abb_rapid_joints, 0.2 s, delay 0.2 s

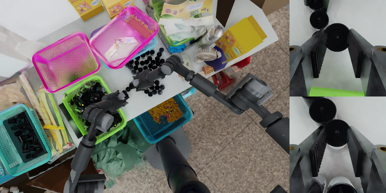R joints -32 91 43 -33 66 63 -59, 642 1 33, 14 52 -84, 97 -25 0, 25. L joints -138 -92 146 -67 -48 79 29, 599 65 81, 6 -36 -93, -99 -17 0, 25. Camera 513 -21 975, 4 -1 -100, -47 -88 0
T_ROB_R: MoveAbsJ [-32.3,90.9,42.7,-33.1,66.1,63.1,-59.4], vmax, fine, tool0;
T_ROB_R: g_MoveTo 25.0;
T_ROB_L: MoveAbsJ [-138.4,-91.6,146.3,-67.0,-48.5,78.9,28.8], vmax, fine, tool0;
T_ROB_L: g_MoveTo 25.0;

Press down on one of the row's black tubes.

T_ROB_R: MoveAbsJ [-32.3,90.9,42.4,-33.0,65.9,63.2,-59.1], vmax, fine, tool0;
T_ROB_R: g_MoveTo 21.3;
T_ROB_L: MoveAbsJ [-141.3,-95.1,144.9,-57.5,-49.5,76.3,33.7], vmax, fine, tool0;
T_ROB_L: g_MoveTo 21.5;
